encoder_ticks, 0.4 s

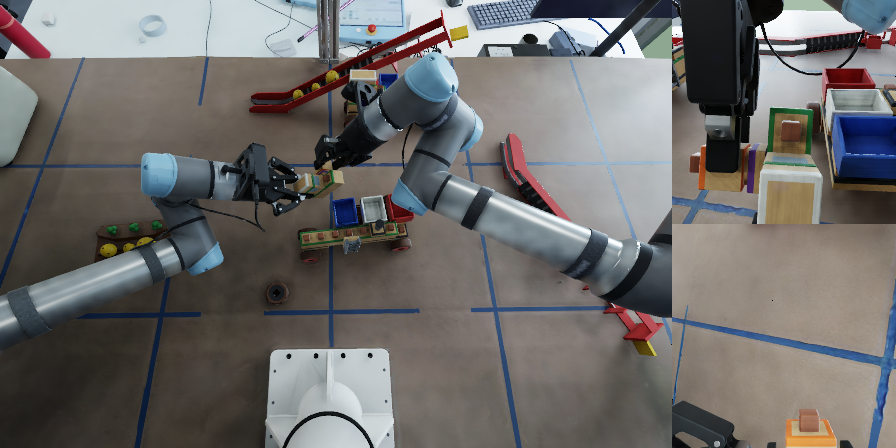R joints 39 -43 63 -33 130 72, 531 3 110, -4 59 -81, 16 -79 -59, 46. L joints -34 -126 -62 -185 -112 -8, 480 50 88, 16 -82 -55, -99 -14 -7, 32. Camera 184 -5 699, 32 -2 -95, -3 -100 1
2496,1559,2767,1673,3523,2872,46,1667,610,1348,-55,776,1958,32

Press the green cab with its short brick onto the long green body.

2519,1528,2835,1632,3545,2865,46,1667,610,1348,-55,776,1958,0
